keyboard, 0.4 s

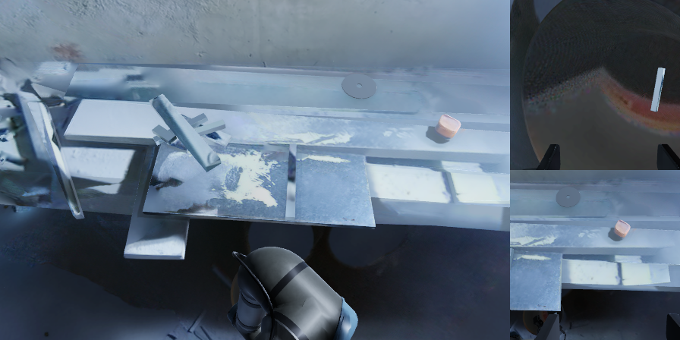R 372 341 288, 4 88 47, 100 -1 -6, 88. L 19 1289 271, -35 82 45, 50 57 -65, 83. Camera 762, -2 85 53, 100 2 0

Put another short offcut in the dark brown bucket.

L> d10 r11 w4 z4
